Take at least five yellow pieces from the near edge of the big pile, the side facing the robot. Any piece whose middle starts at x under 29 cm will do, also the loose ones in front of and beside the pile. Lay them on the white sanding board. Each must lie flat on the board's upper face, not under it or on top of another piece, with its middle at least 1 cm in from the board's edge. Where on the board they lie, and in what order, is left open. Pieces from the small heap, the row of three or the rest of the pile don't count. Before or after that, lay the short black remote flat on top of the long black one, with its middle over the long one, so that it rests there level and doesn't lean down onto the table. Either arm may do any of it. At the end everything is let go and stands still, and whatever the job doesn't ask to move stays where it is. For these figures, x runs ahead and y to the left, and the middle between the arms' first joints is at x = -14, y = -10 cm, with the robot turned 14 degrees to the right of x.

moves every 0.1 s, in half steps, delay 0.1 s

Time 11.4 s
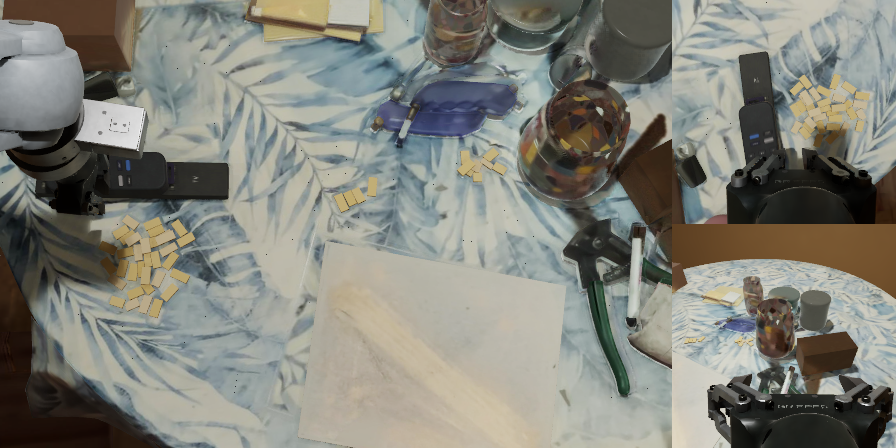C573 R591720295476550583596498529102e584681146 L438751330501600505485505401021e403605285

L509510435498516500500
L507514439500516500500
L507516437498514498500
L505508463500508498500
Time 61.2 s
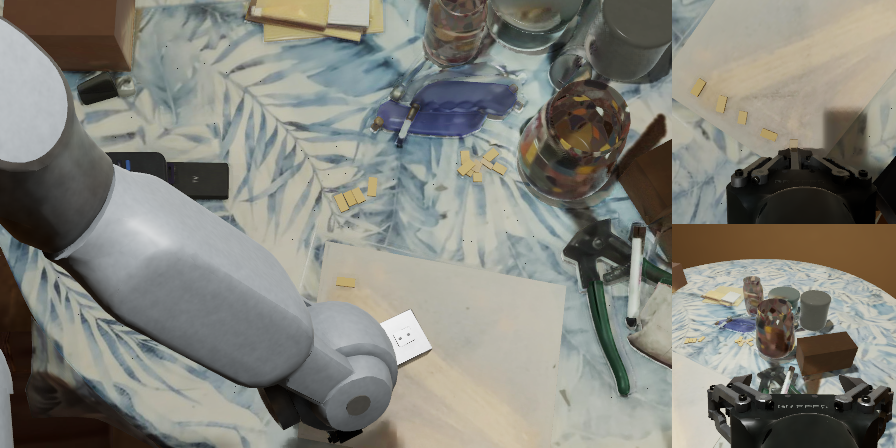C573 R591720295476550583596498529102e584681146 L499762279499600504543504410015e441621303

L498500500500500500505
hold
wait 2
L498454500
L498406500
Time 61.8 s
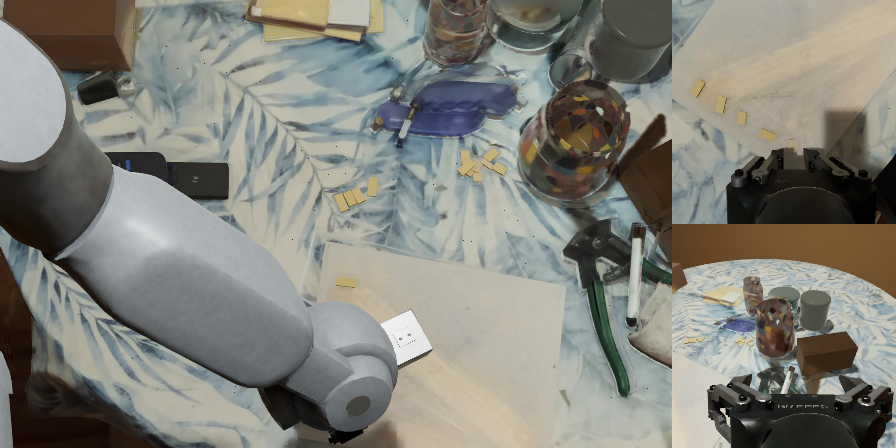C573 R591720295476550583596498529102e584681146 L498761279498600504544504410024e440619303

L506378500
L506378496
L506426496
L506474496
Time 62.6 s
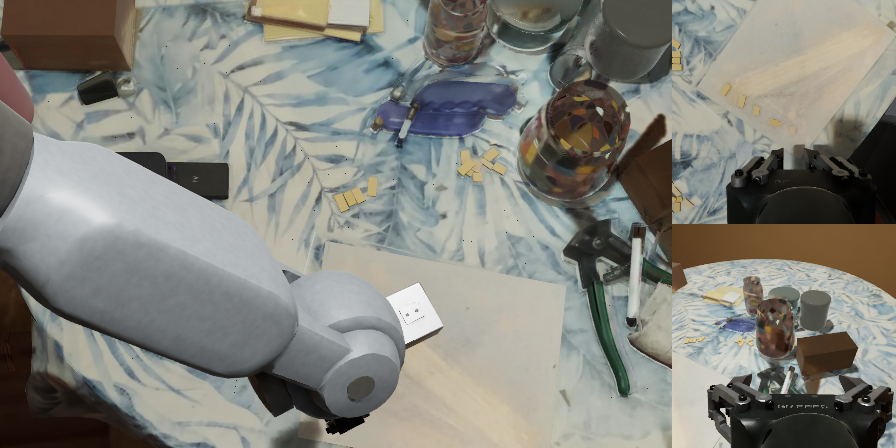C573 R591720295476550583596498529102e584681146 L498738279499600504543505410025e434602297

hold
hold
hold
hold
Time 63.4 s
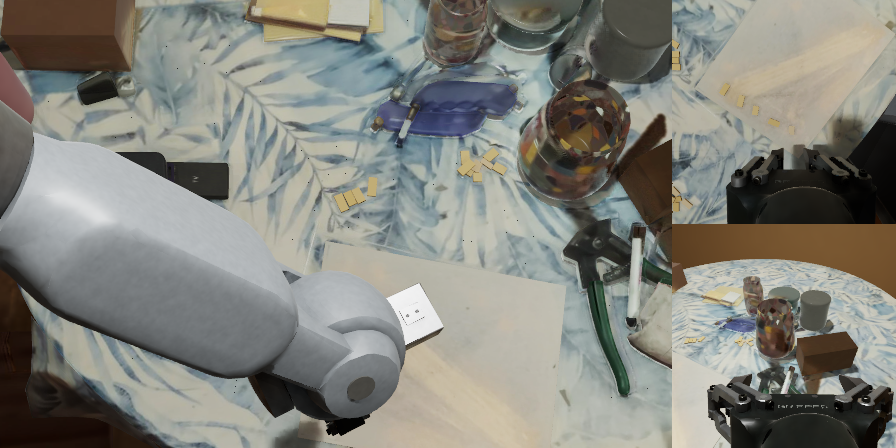C573 R591720295476550583596498529102e584681146 L498738279499600504543504410025e434602297

hold
hold
hold
hold
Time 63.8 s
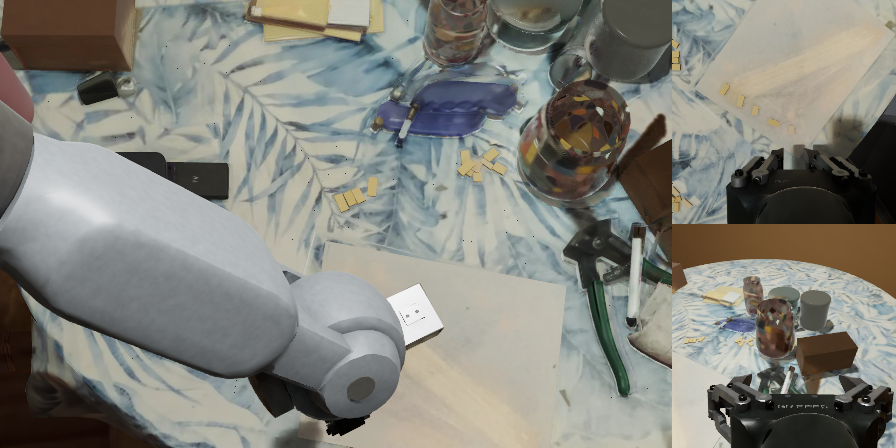C573 R591720295476550583596498529102e584681146 L498738279499600504543504410025e434602297

done
